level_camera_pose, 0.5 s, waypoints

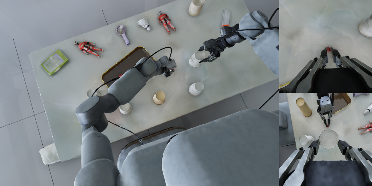R 312 980 391, -41 91 -6, -15 0 99, 56. L 196 1146 376, 53 81 23, 39 1 -92, 13. Camera 1156, 0 98 20, 100 0 0
R578745348459591494485500599056 L549786344553581523539501408013

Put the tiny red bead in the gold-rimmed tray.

R578745348459591494485500599053 L549781344553582523540500408009
